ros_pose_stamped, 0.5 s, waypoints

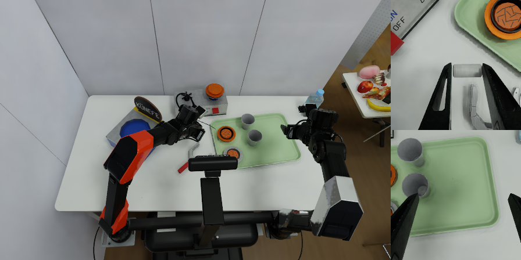R 300 -352 227, 76 0 -65, 0 -100 0, 88. L 373 3 108, 53 -48 -70, -68 -74 0, 30. Camera -169 40 955, 53 -2 -85, -1 -100 1
right_pose: {position: {x: 0.3003, y: -0.3519, z: 0.2272}, orientation: {x: -0.908, y: 0.001, z: -0.418, w: 0.001}}
right_gripper: {position: 0.0885}
left_pose: {position: {x: 0.3726, y: 0.0029, z: 0.1082}, orientation: {x: 0.858, y: -0.336, z: 0.362, w: 0.139}}
left_gripper: {position: 0.0298}

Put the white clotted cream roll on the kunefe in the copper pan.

right_pose: {position: {x: 0.3005, y: -0.3522, z: 0.2270}, orientation: {x: -0.908, y: 0.001, z: -0.419, w: 0.001}}
left_pose: {position: {x: 0.3809, y: -0.1021, z: 0.0954}, orientation: {x: 0.842, y: -0.379, z: 0.350, w: 0.158}}
left_gripper: {position: 0.0279}
